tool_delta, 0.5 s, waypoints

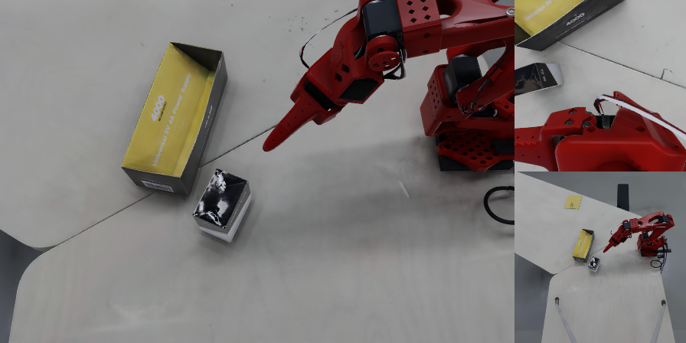R 25 456 246, -33 94 -2, 62 23 75, 114. Camera 527, -5 92 38, 100 5 0

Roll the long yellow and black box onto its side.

R543489505496500541459
